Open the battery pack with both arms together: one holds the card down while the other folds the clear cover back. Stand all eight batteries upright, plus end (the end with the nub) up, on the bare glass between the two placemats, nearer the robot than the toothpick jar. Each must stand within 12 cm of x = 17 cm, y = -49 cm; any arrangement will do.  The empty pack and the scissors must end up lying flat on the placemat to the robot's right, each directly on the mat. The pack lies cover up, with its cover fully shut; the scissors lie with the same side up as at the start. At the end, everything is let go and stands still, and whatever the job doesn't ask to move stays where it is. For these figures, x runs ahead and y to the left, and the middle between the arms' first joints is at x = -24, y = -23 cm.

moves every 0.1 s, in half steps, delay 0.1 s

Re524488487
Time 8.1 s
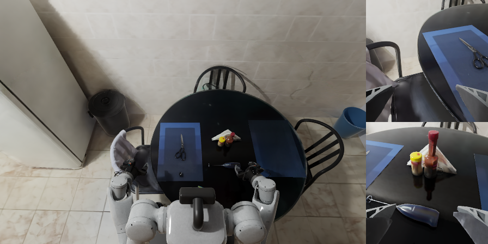C555 R594795379481559579597499524079e581781258 L440794383523557579596501471079e446780259

Re548472477
R499506496e560464473
R499508494e558460475
R499508494e557458478
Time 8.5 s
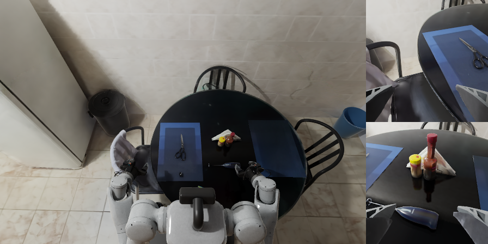C555 R594794379481557580597500523079e590776254 L440794383523557579596501471079e446780259

R499508494e557456481
R499508494e562452483
R499508496
R500506498
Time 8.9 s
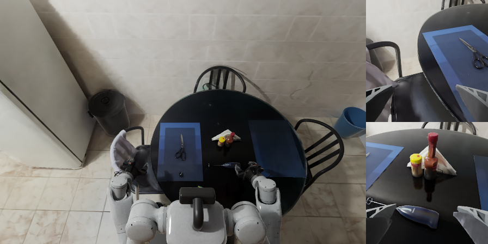C555 R594794379481558579597499524079e598770251 L440794383523557579596501471079e446780259

hold
hold
Le475486489
Le453472480
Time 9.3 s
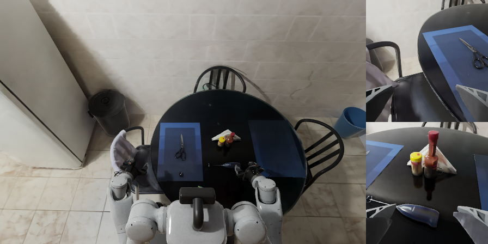C555 R594795379481559579597499524079e600768251 L439793383523557579596501471079e445780259

L501506496e444462475
L502504498e440458478
L500504498e434452479
L500504498e428444481
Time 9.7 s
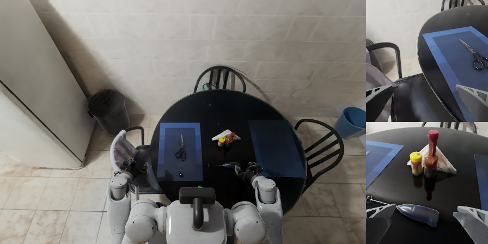C555 R594795379481559579597499524079e601767250 L440793383523557579596502471079e436774256

L502504498e427438483
L502504498e426434487
L502504498e427430491
L502504498e428426497
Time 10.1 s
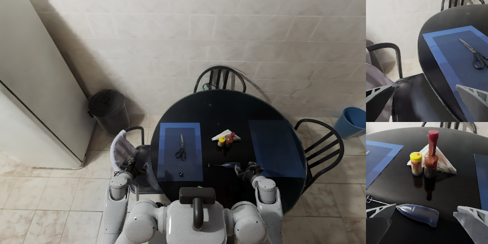C555 R594795379481559579597499524079e601767250 L439793383523557579596502471079e425765253

Le429424503
Le436428506
hold
hold
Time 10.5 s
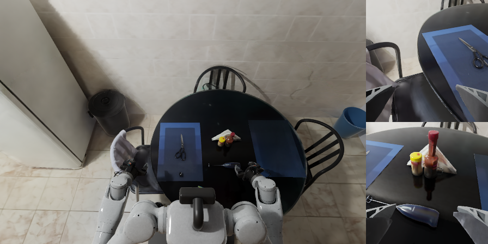C555 R594795379481559579597499524079e601767250 L439794383523558579595502470079e416756253

hold
hold
hold
hold
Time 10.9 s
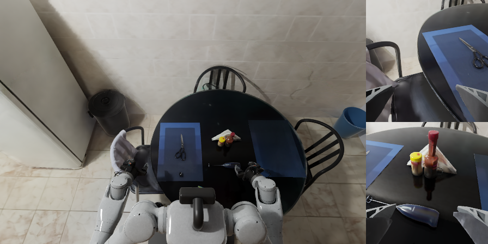C555 R594795379481559579597499524079e601767250 L440794383523558579596502471079e414753253

hold
hold
R473506510496504501500
R447512520492508500500
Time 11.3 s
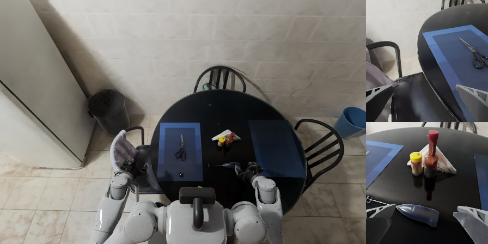C555 R594796379482560578597499523079e601768251 L440794383523558579596502471079e413752253

R428504528494506501500
R427502532496506501500e482538549
R429504532494506501500e481536553
R426504528494504501500
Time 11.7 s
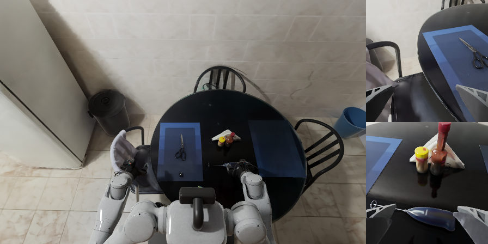C555 R582800383488565575599500516079e598775259 L440794383523558579596501471079e413752253

R427502530494506501500
R428508528494506499500
R431508529494504499500
R427508530492504502500e493520581
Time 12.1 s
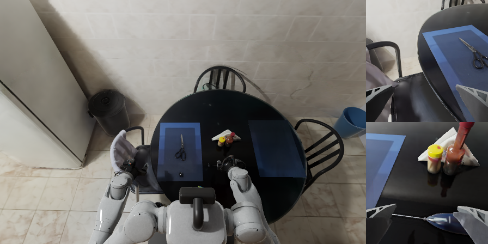C555 R568802388492569572600501509079e600778272 L440794383523558579596501471079e413752253

R431506533494506499500
R429506534494506499500
R427506530494506501500e450524570
R429504532494506501500
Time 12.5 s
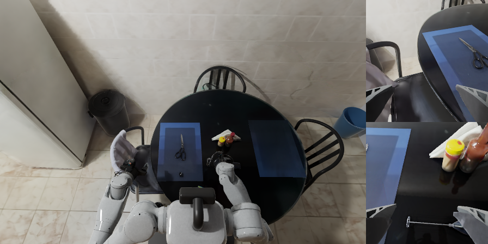C555 R555805393497574567600501503079e594783287 L440794383523558579596501471079e413752253

R429506530492506502500
R427506530493508504500e440512562
R429506530494508501500e448504562
R431506531494506499500
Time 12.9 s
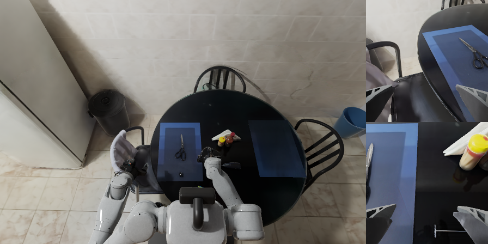C555 R542808398501578562600502497079e581786298 L440794383523558579596501471079e413752253

R429508530492506502500
R429508530492508502500e451490560
R431508529494506501495e458484560
R435506532496504499495
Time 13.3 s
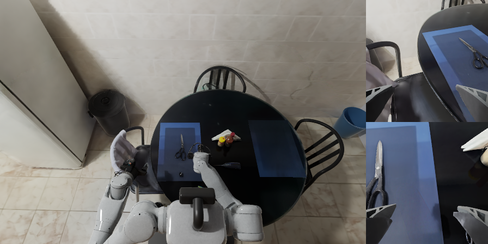C555 R528812403504582557600502491078e570786309 L440794383523558579596501471079e413752253

R433508529494506499491
R433508529494506499493
R459502519
R465502518500502500491
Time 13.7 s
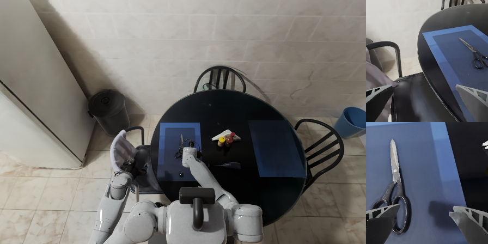C555 R516814408507585552599500487069e559782317 L440794383523558579596501471079e413752253

R461506519498504500492
R457504518
R474498514
R480498510500502500490
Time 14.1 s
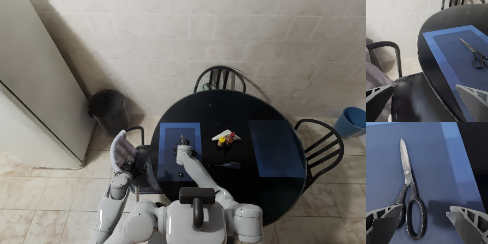C555 R509816411508586551599500485061e554780321 L440794383523558579596501471079e413752253

R478500511498502500490
R476498511500500500495
R482498510
R485498507500500500500
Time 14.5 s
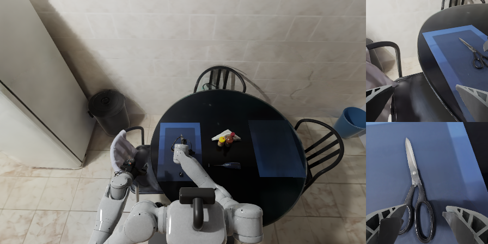C555 R506817412508586550599500484052e551778323 L440794383523558579596501471079e413752253

R487498507
R488496509
R490496508500502500500
R489496506
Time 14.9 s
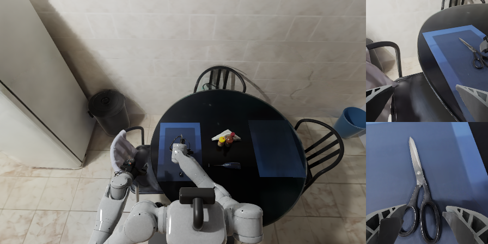C555 R503818413509587549599500483052e549777324 L440794383523558579596501471079e413752253

R491496506
R495496505
R495494505
R497494505
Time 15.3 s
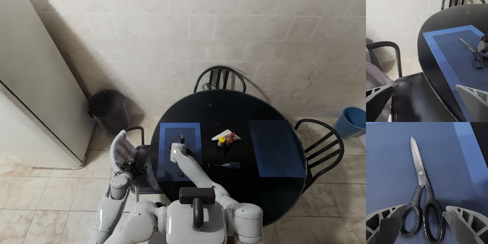C555 R502818413509587549598499482052e548776325 L440794383523558579596501471079e413752253

R497494505
R499494504
R498494502
R498496502
R498496502
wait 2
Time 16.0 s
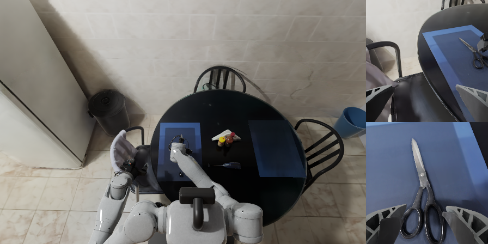C555 R502817414509587549598500483052e548776326 L440794383523558579596501471079e413752253

hold
R503520522
R505538544
R511552541
R511558530
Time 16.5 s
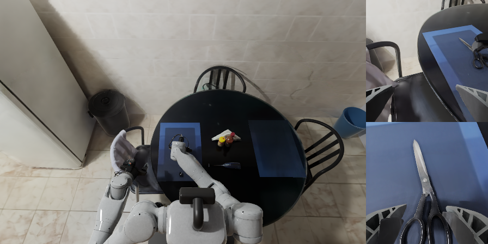C555 R502822419508586550599501483052e548774328 L440794383523558579596501471079e413752253

R509544514
R509526504
R502510502500500500460
R502506500500500500460
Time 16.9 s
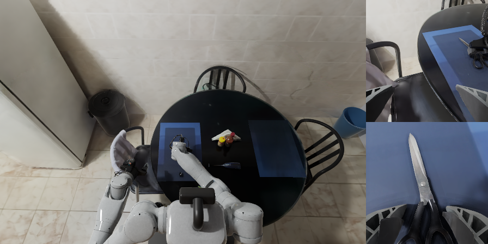C555 R502829422508586550599500483045e548772331 L440794383523558579596501471079e413752253

R503506497498500500462
R503506497498500500472
R503506497500500498472
R503506497500500498472
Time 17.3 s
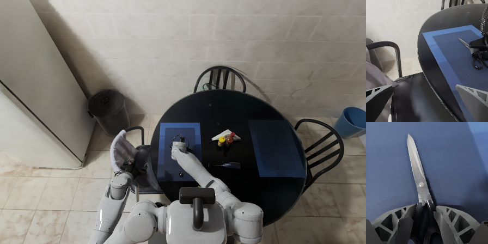C555 R502829422508586550599500483029e548772331 L440794383523558579596501471079e413752253

R503494497
R503484497
R510460498
R514438499
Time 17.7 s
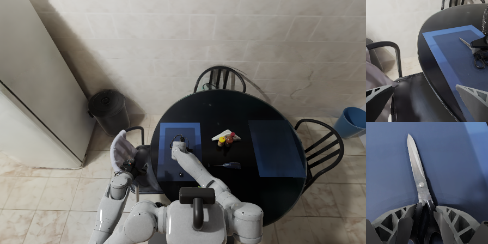C555 R504827421509587549599499483029e548772331 L440794383523558579596501471079e413752253

R516430501
R518432500
R510460500
R500486502
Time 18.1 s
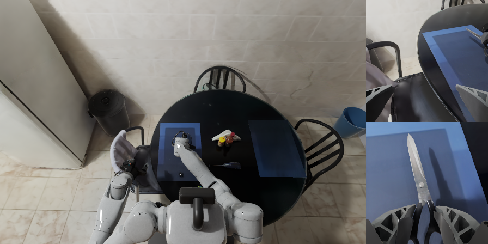C555 R507815421509587549599499483029e550773330 L440794383523558579596501471079e413752253

hold
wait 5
R518496480500490502490
R538494459500480502490
R555500449500478500490
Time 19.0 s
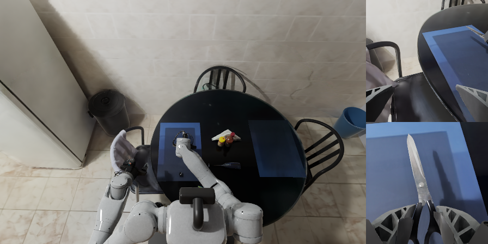C555 R509814418505586550599500489029e553776328 L440794383523558579596501471079e413752253

R552500448500478500490
R552500448500478500490e594518472
R552500448500478500490e608506479
R559496450503476495490
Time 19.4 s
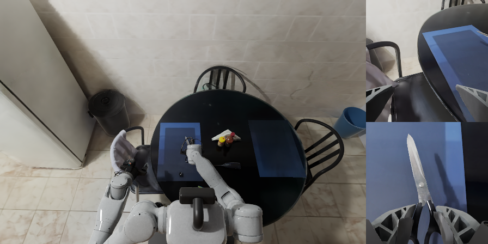C555 R519813408496587549600501506029e569781319 L440794383523558579596501471079e413752253

R552496448502476498490
R553498450500478500490
R558498455500480498490e617464483
R564498457501482496490e615454481
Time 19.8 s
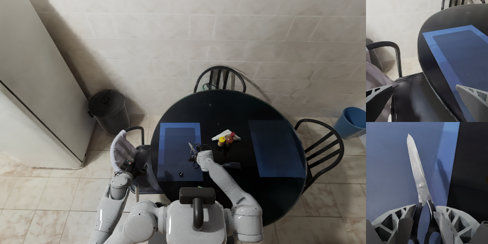C555 R528813399488587549598501521029e586781314 L440794383523558579596501471079e413752253

R566494463502482498490
R569496469502486498490
R572498472502492498490
R573500476e586432473 L527506494491502504500
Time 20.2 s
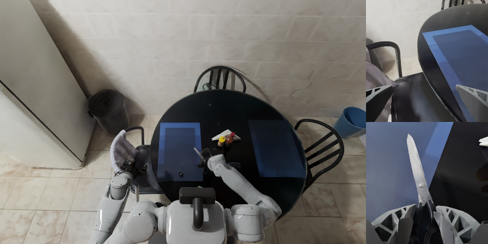C555 R541812390482586547594501534029e608771308 L440794383523558579596501471079e413752254

R575500480500496498490e583420478 L555510490483504506500
R579498489499498496490 L576504490483508506500
R579498495 L575506488483508506500
R577500496502504498490e550426477 L575506488481508506500e475510563
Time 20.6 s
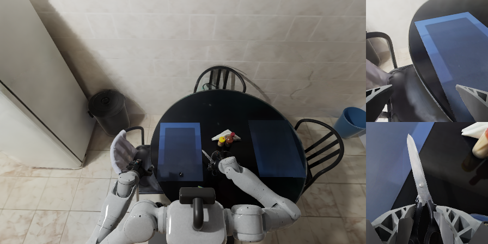C555 R555812386481587546593501536029e623757302 L449796380521568570595502469079e411754260

R579500497502506498490e547420480 L576504490481508506500e475512573
R579500497499506496490 L574504490483508508500
R578500500499506496490 L576504490483508506500
R578502502500508498490 L575506488483508506500e473490604
